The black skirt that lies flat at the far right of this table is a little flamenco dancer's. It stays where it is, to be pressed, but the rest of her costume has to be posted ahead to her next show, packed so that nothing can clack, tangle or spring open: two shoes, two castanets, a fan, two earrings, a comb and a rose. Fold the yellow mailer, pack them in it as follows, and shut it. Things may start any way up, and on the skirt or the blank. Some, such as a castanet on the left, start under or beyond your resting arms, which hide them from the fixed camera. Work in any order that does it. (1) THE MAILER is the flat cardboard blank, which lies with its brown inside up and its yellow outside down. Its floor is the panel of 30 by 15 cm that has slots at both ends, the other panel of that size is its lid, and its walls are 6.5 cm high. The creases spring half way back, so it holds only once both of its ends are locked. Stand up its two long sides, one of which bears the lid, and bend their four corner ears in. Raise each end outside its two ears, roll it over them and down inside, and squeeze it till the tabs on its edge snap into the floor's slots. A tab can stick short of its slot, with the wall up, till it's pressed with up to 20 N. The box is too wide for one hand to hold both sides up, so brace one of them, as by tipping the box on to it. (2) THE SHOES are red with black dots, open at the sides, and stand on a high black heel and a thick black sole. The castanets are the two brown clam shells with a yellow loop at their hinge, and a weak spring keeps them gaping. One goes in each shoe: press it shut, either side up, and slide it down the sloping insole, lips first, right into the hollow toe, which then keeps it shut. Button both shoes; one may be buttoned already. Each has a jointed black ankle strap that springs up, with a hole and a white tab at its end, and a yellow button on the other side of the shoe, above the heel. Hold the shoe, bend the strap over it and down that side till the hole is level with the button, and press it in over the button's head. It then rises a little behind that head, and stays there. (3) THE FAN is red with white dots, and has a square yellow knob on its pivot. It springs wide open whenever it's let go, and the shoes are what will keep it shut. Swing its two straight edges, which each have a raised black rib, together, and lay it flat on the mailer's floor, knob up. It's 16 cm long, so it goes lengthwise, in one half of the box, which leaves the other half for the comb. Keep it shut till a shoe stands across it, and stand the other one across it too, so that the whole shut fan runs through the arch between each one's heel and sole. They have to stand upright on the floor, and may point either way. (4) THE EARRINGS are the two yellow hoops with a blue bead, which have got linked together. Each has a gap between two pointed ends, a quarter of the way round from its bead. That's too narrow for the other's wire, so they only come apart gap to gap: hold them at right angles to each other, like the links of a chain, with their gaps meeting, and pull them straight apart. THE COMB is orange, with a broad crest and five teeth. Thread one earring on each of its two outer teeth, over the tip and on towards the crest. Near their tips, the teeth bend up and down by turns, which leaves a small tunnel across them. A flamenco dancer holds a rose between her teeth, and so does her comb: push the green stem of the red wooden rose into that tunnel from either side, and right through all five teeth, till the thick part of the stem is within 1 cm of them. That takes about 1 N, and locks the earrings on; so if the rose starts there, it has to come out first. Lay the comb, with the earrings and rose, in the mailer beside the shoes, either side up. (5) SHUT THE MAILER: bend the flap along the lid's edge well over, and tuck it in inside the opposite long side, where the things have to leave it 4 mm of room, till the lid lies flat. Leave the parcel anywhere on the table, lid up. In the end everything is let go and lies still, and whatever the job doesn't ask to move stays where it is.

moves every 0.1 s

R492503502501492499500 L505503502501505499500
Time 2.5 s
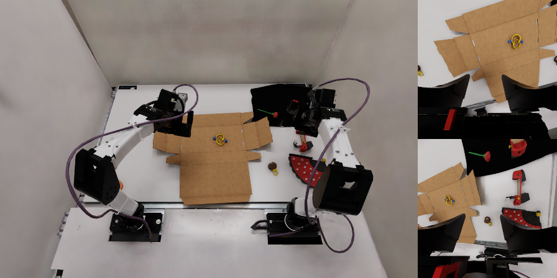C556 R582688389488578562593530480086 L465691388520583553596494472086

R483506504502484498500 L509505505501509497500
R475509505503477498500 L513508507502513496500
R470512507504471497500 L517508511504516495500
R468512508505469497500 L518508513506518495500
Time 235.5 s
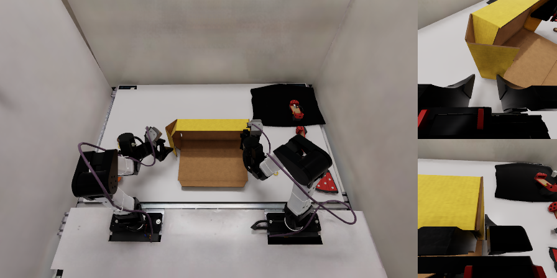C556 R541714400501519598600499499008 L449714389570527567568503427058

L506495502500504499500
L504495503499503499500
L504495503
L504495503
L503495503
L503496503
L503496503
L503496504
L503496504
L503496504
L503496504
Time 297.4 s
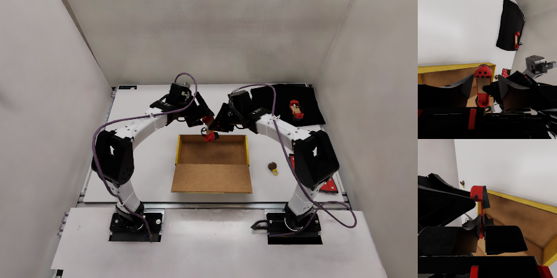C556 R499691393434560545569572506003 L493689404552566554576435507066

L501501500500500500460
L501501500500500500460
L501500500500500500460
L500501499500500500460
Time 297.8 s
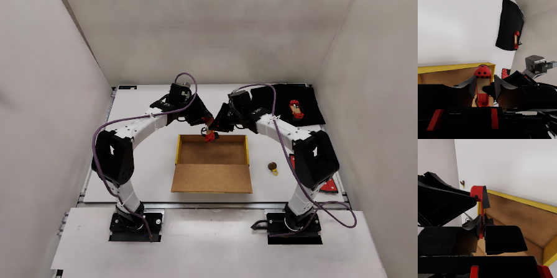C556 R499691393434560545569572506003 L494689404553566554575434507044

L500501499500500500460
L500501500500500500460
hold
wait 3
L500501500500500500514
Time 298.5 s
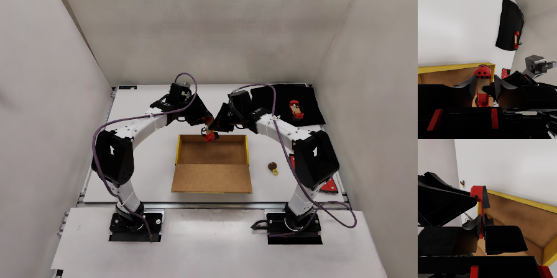C556 R499691393434560545569572506003 L494689404553566554575434507044

L500501500500500500507
L500502500500500501507
hold
hold
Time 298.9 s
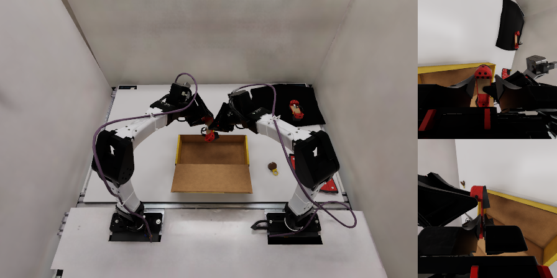C556 R499691393434560545569572507003 L494690404553566553575435507051

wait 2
L502501499
L504503499499501500500
L505504499
L503503500
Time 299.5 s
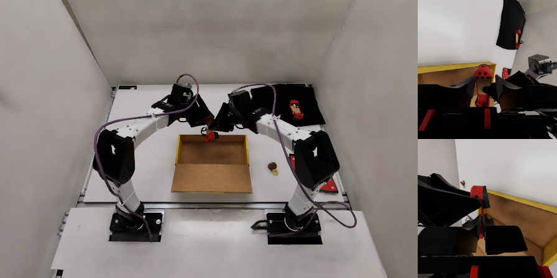C556 R499691393434560545569572507003 L495691403553567552576435507051

hold
L501497501
L500497501
L500497501
L500497501
L500497501501500500460
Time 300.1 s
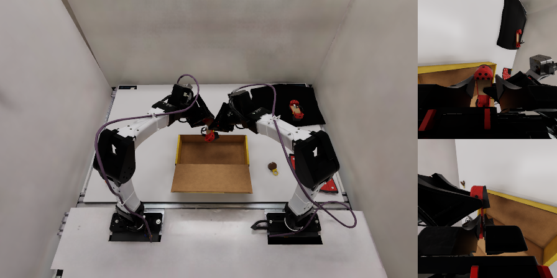C556 R499691393434560545569572507003 L495691403553567552576435506048

L500497501501500500460
L499499500500499500460
L499499500500499500460
L499499500500499500460
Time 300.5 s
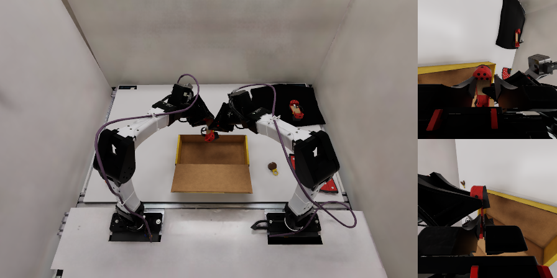C556 R499691393434559545569572507003 L495691403554567552576435506045

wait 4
R501501500500500499514
R501501500500500499507
R501501500500500499506
hold
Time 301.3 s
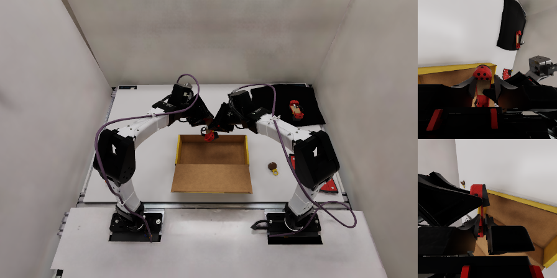C556 R499691393434559545569572507010 L495691404552567553576436507045

L501499498
L501499498
L501499498
R500501499500500500508 L501499498
R500501499500500500508 L501499498
R500501499500500500506 L501499498
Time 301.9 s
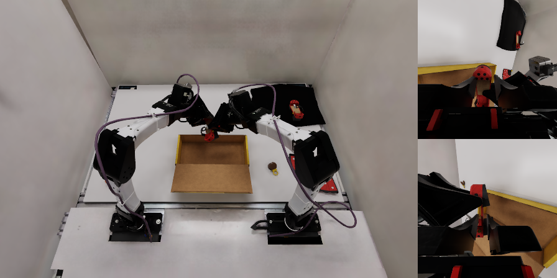C556 R499691393434559545569572507017 L495691404552567553576436507045

L501499499
L501499498
L501499498
R510492500502502501500
R519483501504504502500
R528477502505506502500
R535476505506508502500
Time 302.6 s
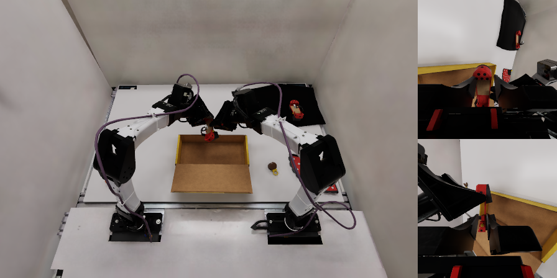C556 R503684393433555550567574508017 L495691404552567553576435507045

R540490512506507498500
R542507517506506493500
R537517517505504491500
R538522518505504489500 L494501499503505504490
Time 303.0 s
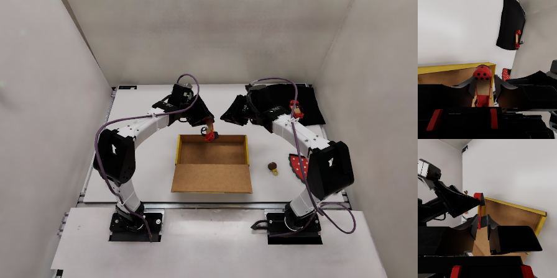C556 R513681397438552558569572509017 L495691404553567553576435507045

R539521519506503488500 L488502498506509509490
R537518519506503488500 L485502497507511511490
R540517522507503487500 L481502496508513513490
R540518522507503487500 L477501496509514514490
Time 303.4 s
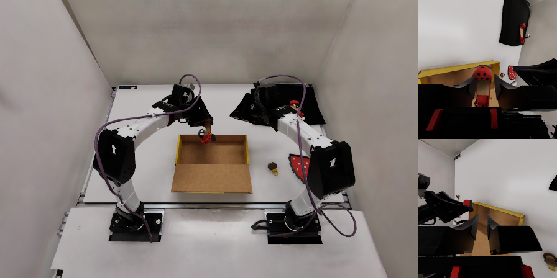C556 R525683404446554565576564511017 L493692403552568551581441495045

R537519520505503488500 L476500497509513514490
R540521521505503487500 L474500497510514514490
R541522522505503486500 L474502496510515515490
R538523520504502487500 L476503496508514514490
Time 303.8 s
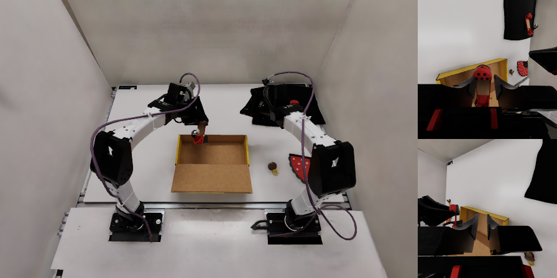C556 R535684408453554570582556512017 L489691402552569551585450482045

R541524521503503486500 L475506495508514515490
R542523520503502486500 L474508494507515516490
R539521518503502487500 L475507494507514515490
R542519518503502486508 L474507494507514515490
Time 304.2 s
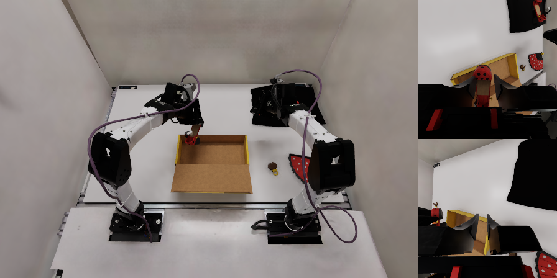C556 R548688413462557573588545511018 L483692402549571550587464465045

R543518518503502486508 L475506493507515514490
R545518518503502486506 L475507493506515514490
R548517518503503485511 L475507493506515514490
R549516517503503485510 L475508493505515515490
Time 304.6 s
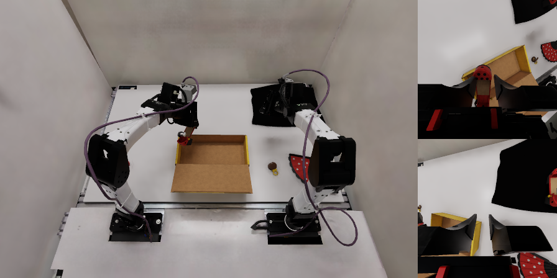C556 R559692416470558575593536509028 L479692401548572549585475453045

R549514517503502485507 L475508492505515515490
R550514516502502485510 L475508492505515514490
R551514515502502484510 L475507492505515514490
R551514513502502484508 L474507492505515514490
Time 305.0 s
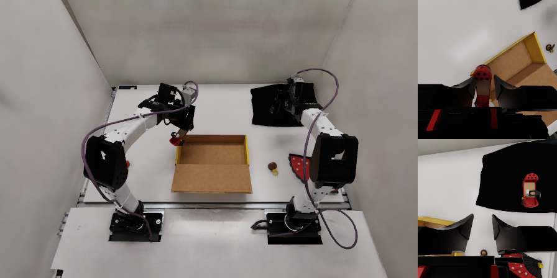C556 R574694419480560578597524507044 L473694400546575548580488441045

R537511510501501488500 L480506494503512511490
R538511510501501488510 L480507493503512511490
R540512511500501488510 L480508493503513511490
R548513511500502486507 L477508492503514512490
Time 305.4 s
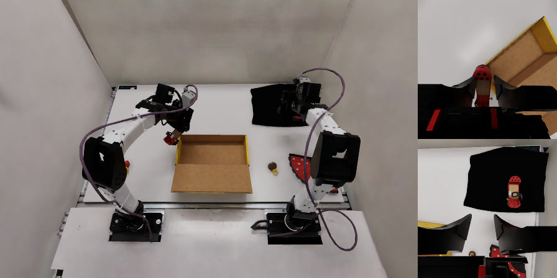C556 R586696421489561579599512505054 L469694400544577546572500431045

R539512510499502489500 L481507493502511510490
R539515509498501489508 L479507493502512510490
R538518510498500489508 L478508491502514511490
R540520510497500489506 L477508491502514512490
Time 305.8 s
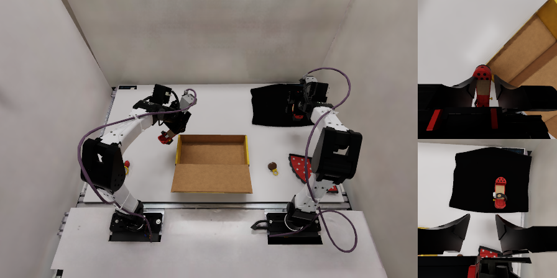C556 R597699422496562578600502504061 L465695399543578545564509423045

R541531510495503493500 L476508490502515512490
R537537511493504496500 L476508490503516513490
R531538512493504499500 L476509490502516512490
R521529508495503499500 L473510489502518514490
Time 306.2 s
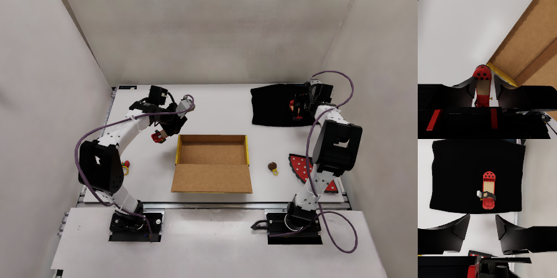C556 R606706425500566575600499500062 L460695399541580543553517417045

R513517505497502499500 L472510490502520515490
R507507503 L470511488502522515490
R505504504 L469511487502523516490
R505505504 L470512486502524515490
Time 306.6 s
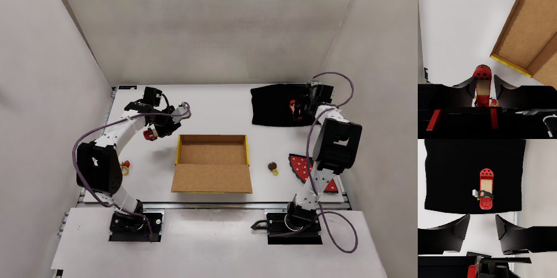C556 R608709425501568573600499499062 L453697398538583540536527411045

R505505503 L472513486501525515490
R505505503 L474514487500526515490
R505506503 L476516487499527514490
R505506503 L473526486494519511490
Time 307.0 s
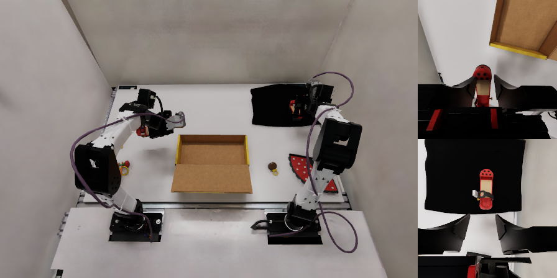C556 R608709425501568574600499499062 L445698397535587536509535407045

R505506503 L469537485489510508490
R505506503 L474536486488505505490
R504506503 L478545487484501504490
R504506503 L483549487481500502490
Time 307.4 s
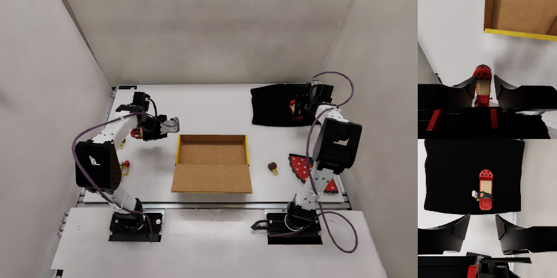C556 R609709425502568574600498499062 L438704397532590531504532405045

R504506501 L484551486480499502490
R503505501 L487547486482499501490
R503504501 L491538487484500501490
R503504501 L495532489486500501490
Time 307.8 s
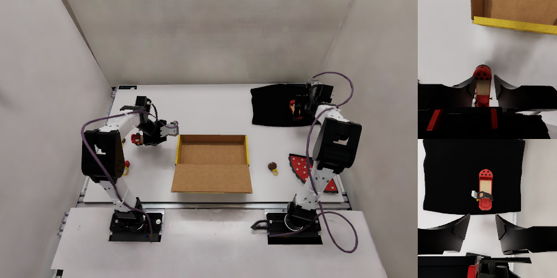C556 R609710425502568573600498499062 L436716396530594519505518402045

R503504501 L496529490487501500490
R503504501 L496525491489501500490
R503504500 L496517493492501500490
R502503500 L496513495493500500490
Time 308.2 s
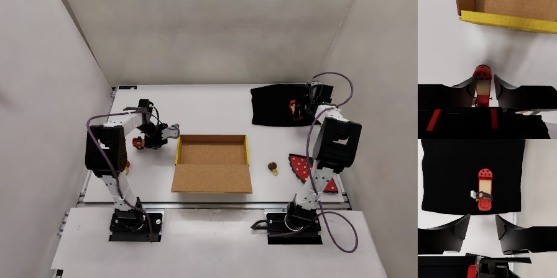C556 R609710426502568573600498499062 L435722394529595513505512401045

L496513495493500500490
L497516496492500500490
L497516496492500500490
L496515497492500500490
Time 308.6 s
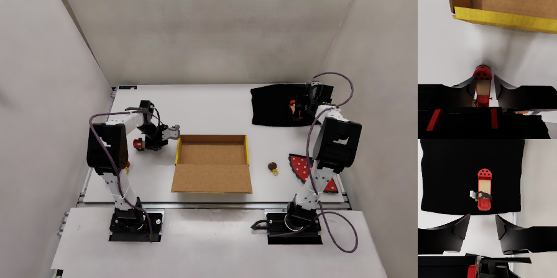C556 R610710426502568573600498499062 L435725394529595510505509400045

L497511497493500500490
L496508497494500500490
L496506496495500500490
L496506495495500500490
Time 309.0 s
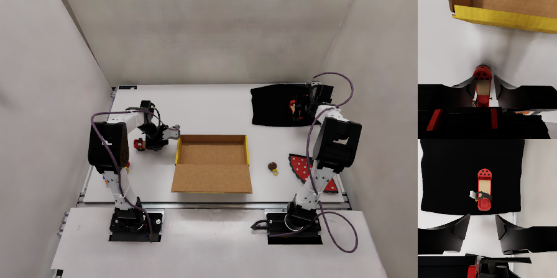C556 R610710426502568573600498499062 L435726395529595509505508400045

L496506495495500500490
L496506495495500500490
L496506495495500500490
L496506495495500500490
L497505495495500500490
L498504495496501500490
L498503495497501500490
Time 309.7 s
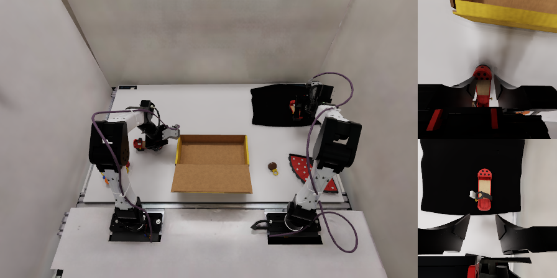C556 R610710426502568573600498499062 L435727395529595507505506400044

L499503495
L499503495
L499503495
L499503495
L499503495
L499503495
L499503495
